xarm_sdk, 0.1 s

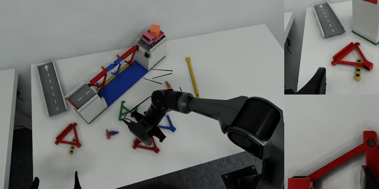R 254 16 22, -27 42 -87, 83 55 1, 18. L 174 285 144, 93 -5 -36, -11 -98 -16, 100. Camera 98 54 740, 41 -11 -90, -26 -97 0
right.set_servo_cartesian([254.4, 16.2, 22.3, 179.5, -29.9, 123.8])
right.set_gripper_position(152)
left.set_servo_cartesian([173.6, 284.8, 143.6, -156.8, -66.7, -27.9])
left.set_gripper_position(850)

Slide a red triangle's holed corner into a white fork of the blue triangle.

right.set_servo_cartesian([250.6, 21.9, 15.4, 179.2, -30.7, 124.4])
right.set_gripper_position(144)
